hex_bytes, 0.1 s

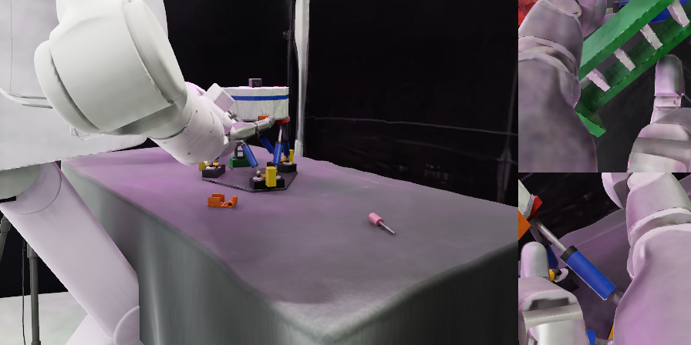R 3 103 954, 74 -36 57, 52 -25 -82, 51, tips -56 -66 199, -53 -127 198, -27 -78 95, -8 -80 90, 11 -87 79. L -57 163 1251, 34 52 -79, 85 19 49, 42, tips -54 69 195, -52 122 195, -30 81 94, -8 84 90, 10 90 79. Camera 267, 0 22 98, 100 0 0

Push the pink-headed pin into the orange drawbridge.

8008008008008008006F28008008008008008008008008008008008008008008008088007F4800800800848800800800800800800800800800800800800800800800
